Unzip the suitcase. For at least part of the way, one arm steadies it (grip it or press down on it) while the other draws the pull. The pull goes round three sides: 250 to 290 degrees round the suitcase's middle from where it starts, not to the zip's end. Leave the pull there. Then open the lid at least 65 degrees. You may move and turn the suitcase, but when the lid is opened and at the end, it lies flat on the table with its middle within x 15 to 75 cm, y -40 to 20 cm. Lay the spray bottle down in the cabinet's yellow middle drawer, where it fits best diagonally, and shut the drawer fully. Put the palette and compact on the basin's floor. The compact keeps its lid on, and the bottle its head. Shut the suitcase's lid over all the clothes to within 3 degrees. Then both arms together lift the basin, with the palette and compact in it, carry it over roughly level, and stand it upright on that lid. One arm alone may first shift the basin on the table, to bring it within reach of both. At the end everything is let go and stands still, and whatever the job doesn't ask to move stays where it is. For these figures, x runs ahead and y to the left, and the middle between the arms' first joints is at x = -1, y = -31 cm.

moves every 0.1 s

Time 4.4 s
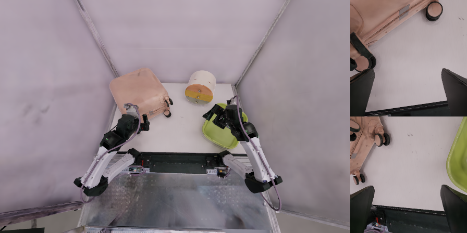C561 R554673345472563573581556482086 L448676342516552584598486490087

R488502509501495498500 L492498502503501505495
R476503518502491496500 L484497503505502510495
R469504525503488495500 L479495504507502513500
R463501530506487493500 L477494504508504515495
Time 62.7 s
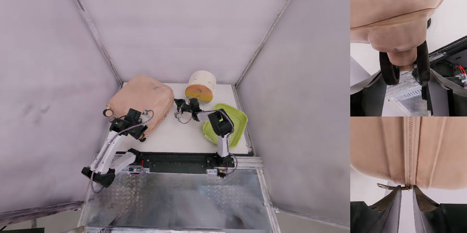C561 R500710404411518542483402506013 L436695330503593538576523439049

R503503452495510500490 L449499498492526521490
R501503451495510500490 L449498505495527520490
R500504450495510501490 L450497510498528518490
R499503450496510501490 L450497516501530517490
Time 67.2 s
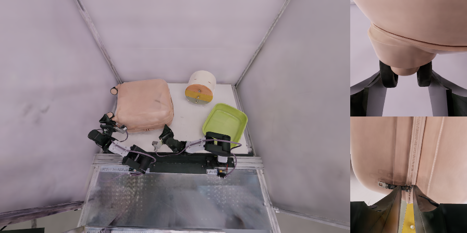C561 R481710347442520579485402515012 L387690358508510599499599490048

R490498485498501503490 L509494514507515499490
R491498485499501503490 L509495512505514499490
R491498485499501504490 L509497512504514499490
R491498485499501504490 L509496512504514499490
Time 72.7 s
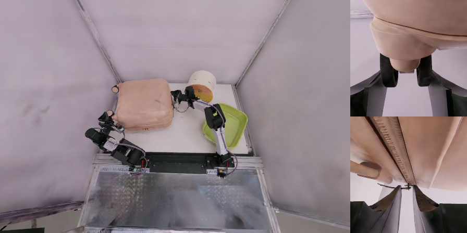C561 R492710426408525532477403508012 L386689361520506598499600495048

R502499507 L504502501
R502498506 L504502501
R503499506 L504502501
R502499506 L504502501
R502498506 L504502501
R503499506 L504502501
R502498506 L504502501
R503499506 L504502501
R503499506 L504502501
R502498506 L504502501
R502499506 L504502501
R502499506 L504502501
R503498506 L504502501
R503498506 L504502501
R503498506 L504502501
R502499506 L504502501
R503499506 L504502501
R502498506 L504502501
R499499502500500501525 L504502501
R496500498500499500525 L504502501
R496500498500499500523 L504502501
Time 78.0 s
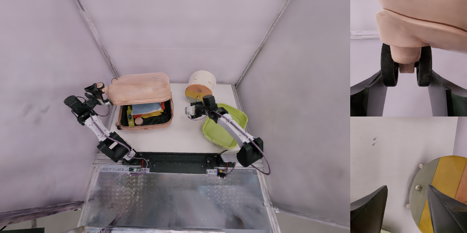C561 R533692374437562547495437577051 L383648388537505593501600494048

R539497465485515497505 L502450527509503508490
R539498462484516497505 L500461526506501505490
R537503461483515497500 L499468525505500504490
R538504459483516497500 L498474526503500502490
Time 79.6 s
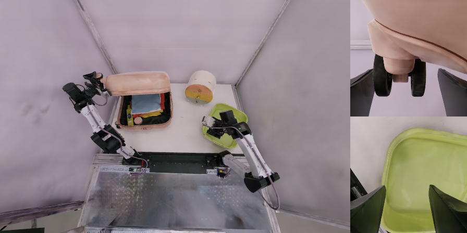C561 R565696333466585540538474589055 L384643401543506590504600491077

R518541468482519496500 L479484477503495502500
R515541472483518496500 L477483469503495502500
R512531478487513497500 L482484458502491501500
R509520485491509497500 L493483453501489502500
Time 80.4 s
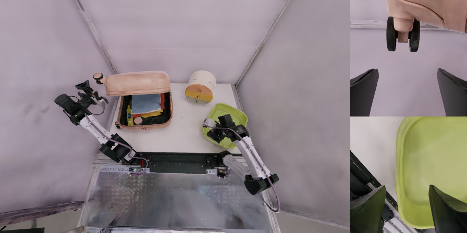C561 R569704328473590536553482583055 L382642381531508595509599489074

R505512489495501498500 L511504468499480502494
R505512489494501498500 L517500470502479505493
R505512489495501498500 L521497476505479507494
R505512489494501497500 L524499482506480508500
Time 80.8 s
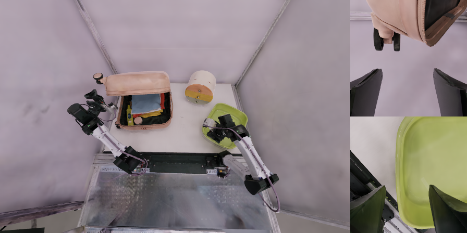C561 R569704328473590536553483583055 L392648371519510598509599488065

R505512489494501497500 L513494489507483507500
R505512490494501497500 L511488491511483507494
R505511489495501498500 L512487492514483506494
R505511490495501498500 L522489492517485506495
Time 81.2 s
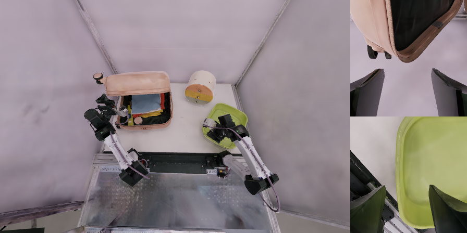C561 R569704328473590536553483583055 L403654369512509599506599491060

R506511490495501498500 L515480491517486506500
R505512490495501498500 L511473489522486504500
R505512489495501498500 L511472489525486502500
R505512489495500498500 L515476489526487500500
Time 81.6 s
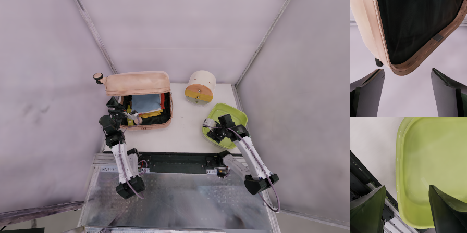C561 R569704328473590536553483583055 L415656367511498599502600502060

R505512490494501498500 L516472489527488498500
R505512490494501497500 L506462487528485496500
R505512490494501498500 L499458487528484495500
R505511489495501498500 L495460487526484494500
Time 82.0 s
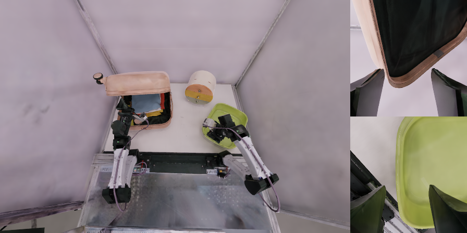C561 R569704328474590536553483583055 L426658366512486598502599514060

R505511490495501498500 L488460487523485494500
R505511489495501498500 L485458489521483496500
R505512490495501498500 L483457491520483497500
R505511490495501498500 L486459493519483498500
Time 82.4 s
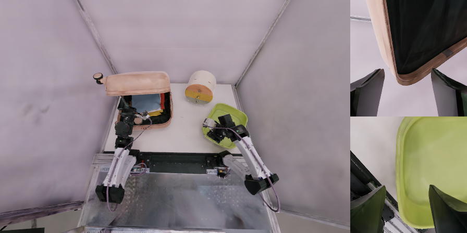C561 R569704328474590536553483583055 L427654366505477597501597523060

R505512490494501498500 L488462494517484498500
R505512490494501498500 L487463493517484498500
R505511490495501498500 L486463492517484497500
R505511489495501498500 L485464490517486496500
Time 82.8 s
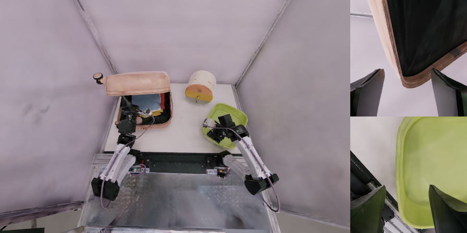C561 R569704328474590536553483583055 L428653368499474597495596526060

R505511489495501498500 L484466488516488495500
R505511490495501498500 L484468486515490495500
R505512490494501498500 L485471487513492494500
R505512490494501498500 L487472487513494494500
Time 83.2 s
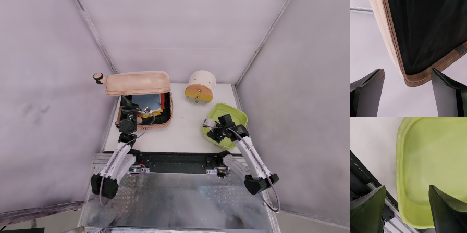C561 R569704328474590536553483583055 L427652369495472596493596528060

R505511490495501498500 L488474488512494494500
R505511489495501498500 L489474488512495494500
R505511489495501498500 L489475488511495494500
R505511490495501498500 L489475488511495494500
R505512490494501498500 L489475488511495494500
R505512490494501498500 L489475488511495494500
R505511490495501498500 L489475488511495494500
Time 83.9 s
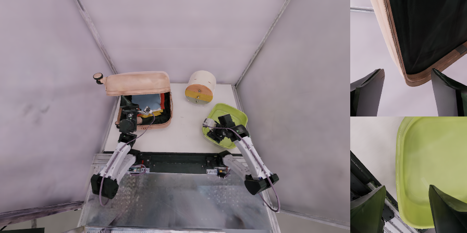C561 R569704328474590536553483583055 L427651369494472596493596528060

R505511489495501498500 L489475488511495494500
R505511489495501498500 L490476489511495495500
R505511490495501498500 L493478491510497495500
R505512490494501498500 L495482493508498496500
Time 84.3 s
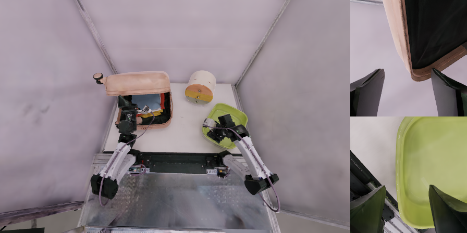C561 R569704328474590536553483583055 L425649367490467594494594532060

R505512490494501498500 L497485495506499497500
R505511490495501498500 L498487496505500498500
R505511489495501498500 L499487496505500498500
R505511489495501498500 L499487496505500498500
R505511490495501498500 L499487496505500498500
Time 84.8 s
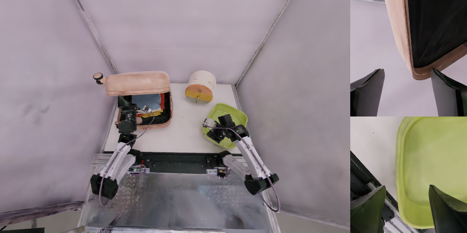C561 R569704328474590536553483583055 L425648367489467594494594533060

R505512490494501498500 L499487496505500498500
R505512490494501498500 L499487496505500498500
R505511490495501498500 L499487496505501498500
R505511489495501498500 L499487497505501498500
R505511489495501498500 L499487497505501498500
R505511490495501498500 L499488497505500498500
R505512490494501498500 L499487497505500498500
R505527490494502498500 L497482508505500498493
R505541491495503498500 L496476520505500499493
R505544491495503498500 L496473522506501498494
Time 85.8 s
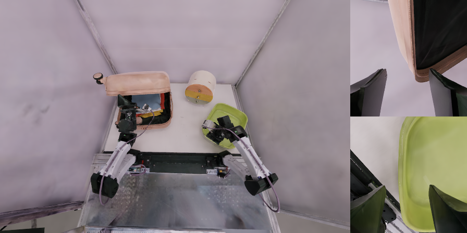C561 R569710326475591532553485583055 L424647370488466593494594533053

R503542497497503498500 L497473521506501498500
R500538503 L499475515507503498500
R499535503 L499472505509503498500
R499531502 L498473501509503497500
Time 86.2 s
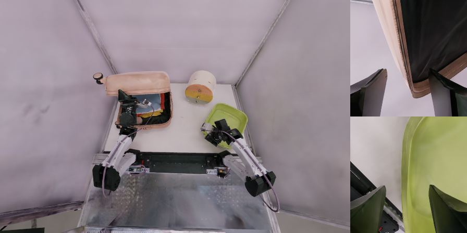C561 R569720326475591532554485583055 L424645376488468594493595531053

R500520501 L499479499508503498460
R501514500 L499481498507502498460
R503511498498501499460 L499481498507502498460
R504511495497501499460 L499479496508501498483
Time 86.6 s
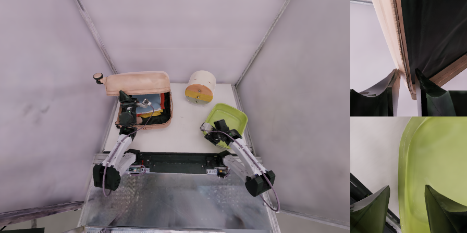C561 R568721328475590535555484582030 L424646376488468594495595531016

R504511493497501498460 L498475502507502499484
R504511492496501498484 L498470508507502499485
R504511493496501498490 L498459518506502499490
R504511492496500499500 L497452525504503499490
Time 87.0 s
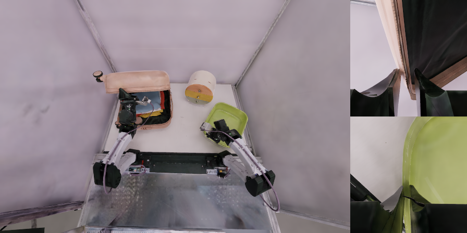C561 R568721328475590535555483582004 L424642380488468594496595532015

R504511492496500499500 L497455522504503499490
R503511492496500498500 L496458525502503499490
R503511492496500499498 L496461528500502500490
R503511492496500499498 L495460532499502500490
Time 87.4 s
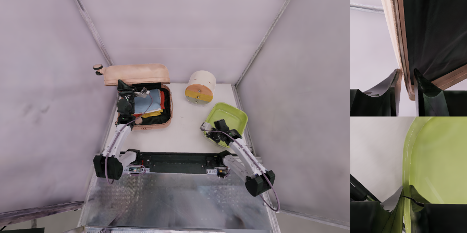C561 R568721328475590535555483581004 L423634390489472595497596528013

R504511492496500499498 L494463536498501500490
R503511492496499498498 L493468537497501500490
R503511492496499499498 L492471536497501499490
R503511492496499499498 L492475539496501499490
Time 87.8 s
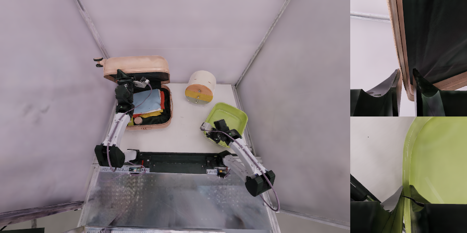C561 R568721328475590535555483581004 L423626402489476597497597523010

R503511492496500499498 L491479540494501499490
R503511492496499499498 L490482540494501499490
R503511492496499499498 L489487542493501499491
R503511492496500499498 L488491543492500499491
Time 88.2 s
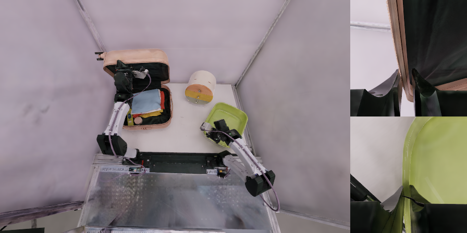C561 R568721328475590535556483581004 L422621415491482598498598518009

R502512492496499499498 L488494542492500499492
R502511492496499499498 L487497539492499499492
R503511492496500499498 L486501533493499499493
R503511492496500499498 L486503528493499499493
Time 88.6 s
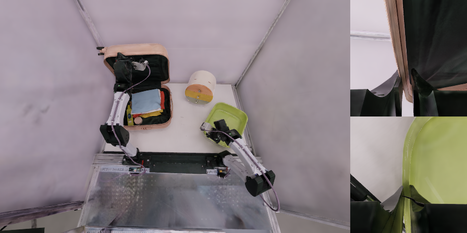C561 R568721328475590535556483581004 L421617426491486599499599514007

R503511492496500499498 L486505520494498499494
R503511492496500499498 L486506517495498499494
R503511492496500498498 L486507515495498499494
R503511492496500499498 L486507515496498499494
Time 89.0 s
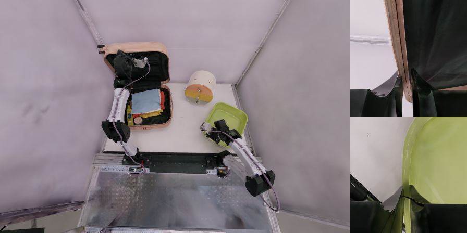C561 R568721328475590535556483581004 L421616431491489599499599511006

R504511492496500499498 L485507515496498499494
R504511492496500498498 L485507513496498499494
R503511492496499499498 L485507513496498499494
R503511492496499499498 L485507514496498499494
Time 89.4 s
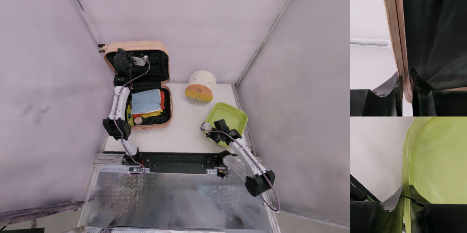C561 R568721328475590535556483581004 L421616434492490599499599510006

R504511492496500499498 L485507512496497499495
R503511492496499499498 L485507509497497499495
R502511492496499499498 L485508505497497499495
R502511492496499499498 L485508504497498499495
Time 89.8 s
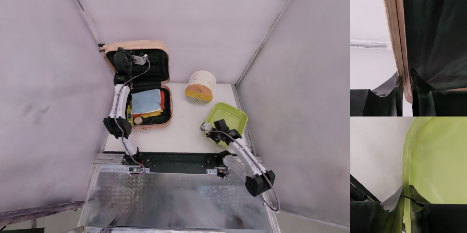C561 R568721328475590535556483581004 L421616435492490599499600510006

R503511492496499499498 L486508504497498499495
R503511492496500499498 L486508504497498499495
R503511492496499499498 L485508504497497499495
R502511492496499499498 L485508504497497499495
R503511492496499499498 L485508504497497499495
R503511492496499499498 L485508504497498499495
R503511492496499499498 L486508504497498499495
R502511492496499499498 L486508503497498499495
R502511492496499499498 L486508503497497499495
